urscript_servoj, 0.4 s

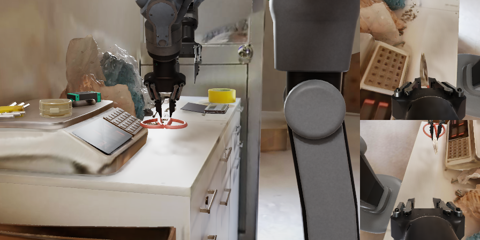R joints 55 41 -103 113 55 -16 -41, 350 -70 144, -11 49 -87, 98 22 0, 44. L joints 103 22 -41 -117 -55 12 31, 345 214 86, 10 -49 -87, -98 -20 0, 19. Camera 94 1233 276, 20 -96 -19, -98 -21 0
servoj([0.9660, 0.7083, -1.8060, 1.9757, 0.9589, -0.2776, -0.7128]) # right
rq_move(147) # right
servoj([1.7998, 0.3921, -0.7151, -2.0390, -0.9530, 0.2138, 0.5363]) # left
rq_move(208) # left

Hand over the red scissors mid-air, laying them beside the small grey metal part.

rq_move(150) # right
servoj([1.8510, 0.4389, -0.7841, -2.0827, -1.0138, 0.2524, 0.4761]) # left
rq_move(255) # left
